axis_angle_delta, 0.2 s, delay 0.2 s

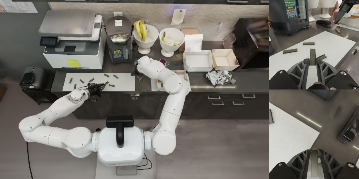R 586 -101 69, 34 20 -92, 52 -85 1, 11. L 482 167 64, 65 -64 -42, -70 -71 0, 13. Camera -158 -44 1167, 48 -3 -88, -3 -100 2

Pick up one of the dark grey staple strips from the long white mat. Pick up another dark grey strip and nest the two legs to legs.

right position: -0.8 -2.8 1.0; rotation: 0.03 -0.04 -1.00 7.5; gripper: 0.8
left position: -0.2 -6.9 1.4; rotation: -0.14 -0.29 0.95 2.0; gripper: 0.8
